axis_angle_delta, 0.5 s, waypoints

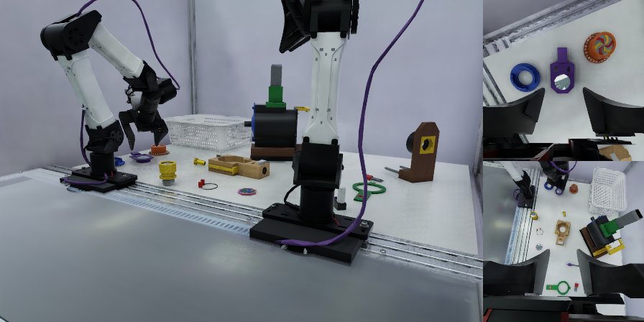R 273 -116 367, 0 88 -48, 99 6 12, 60. L 228 385 67, 28 64 -72, 93 -36 4, 84. Camera -598 -497 284, 83 50 -23, 51 -86 0

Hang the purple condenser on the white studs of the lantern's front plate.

right position: 0.0 0.0 0.0; gripper: 6.0
left position: 0.0 0.5 -0.5; rotation: 0.68 0.73 0.01 1.4; gripper: 8.5
